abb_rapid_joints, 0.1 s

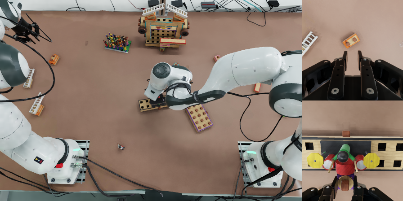R joints 40 34 21 -109 -29 143 -113, 337 37 58, 11 3 -99, -22 98 1, 31. L joints -28 19 50 -114 -21 129 -8, 583 708 210, 8 1 -100, 64 -77 5, 23. Camera -49 58 1044, 33 1 -95, 1 -100 -1
T_ROB_R: MoveAbsJ [39.8,34.4,21.0,-108.6,-28.9,143.0,-112.6], vmax, fine, tool0;
T_ROB_R: g_MoveTo 30.7;
T_ROB_L: MoveAbsJ [-28.3,19.1,50.0,-114.4,-20.7,129.2,-8.2], vmax, fine, tool0;
T_ROB_L: g_MoveTo 22.6;

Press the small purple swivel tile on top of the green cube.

T_ROB_R: MoveAbsJ [38.2,34.8,22.3,-108.6,-26.9,142.8,-114.3], vmax, fine, tool0;
T_ROB_R: g_MoveTo 0.0;
T_ROB_L: g_MoveTo 22.7;
